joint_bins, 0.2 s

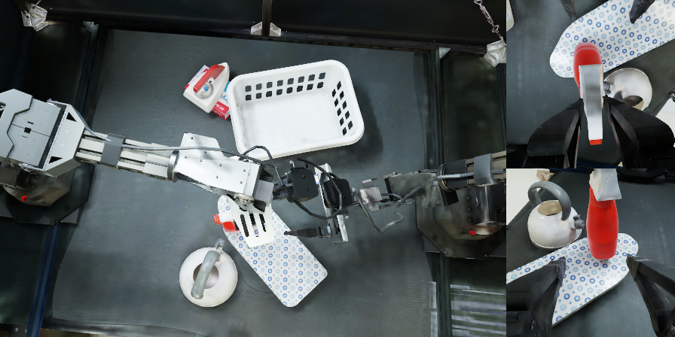R joints 0 -4 61 -21 -40 11, -58 -71 121, -24 91 -34, 97 26 0, 61. L joints -8 24 -25 0 92 -29, -69 13 188, 0 1 -100, -94 -34 -1, 20. Camera -211 -6 956, 28 1 -96, 8 -100 1

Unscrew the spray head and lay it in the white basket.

128 128 128 128 128 128 255 128 133 119 128 131 131 0
